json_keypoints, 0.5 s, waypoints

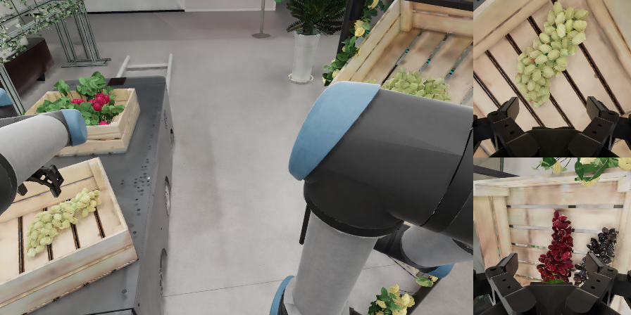R 371 -506 172, 34 -72 -61, -26 55 -79, 85. L 497 486 193, 4 5 -100, -16 -99 -5, 85. Camera -129 31 738, 79 -11 -61, -14 -99 0
{"right": {"points": [330.3, -420.2, 245.3, 384.7, -534.9, 213.4, 357.0, -477.3, 130.5]}, "left": {"points": [492.2, 480.6, 312.5, 488.9, 434.5, 190.0, 506.1, 537.8, 195.5]}}

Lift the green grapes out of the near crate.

{"right": {"points": [330.4, -420.4, 245.3, 384.6, -535.1, 213.2, 356.9, -477.3, 130.5]}, "left": {"points": [458.4, 507.7, 296.6, 460.6, 464.9, 172.8, 467.6, 569.3, 181.4]}}
